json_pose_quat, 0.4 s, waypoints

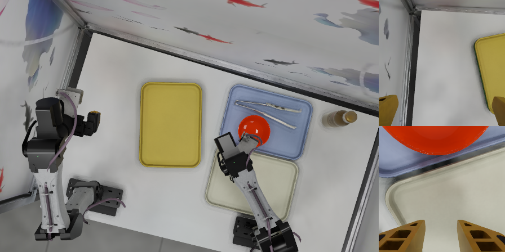R 230 -163 90, 5 -14 -99, -30 -95 12, 30. L 275 355 321, 49 0 -87, 0 -100 0, 94. Camera 255 1 1543, 4 2 -100, 22 -98 -1
{"right": {"position": [0.230, -0.163, 0.090], "rotation": [0.064, 0.986, -0.147, 0.037], "gripper": 0.030}, "left": {"position": [0.275, 0.355, 0.321], "rotation": [0.002, 0.967, -0.001, 0.254], "gripper": 0.094}}

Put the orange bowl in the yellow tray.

{"right": {"position": [0.302, -0.246, 0.115], "rotation": [-0.075, 0.967, -0.240, 0.049], "gripper": 0.031}}
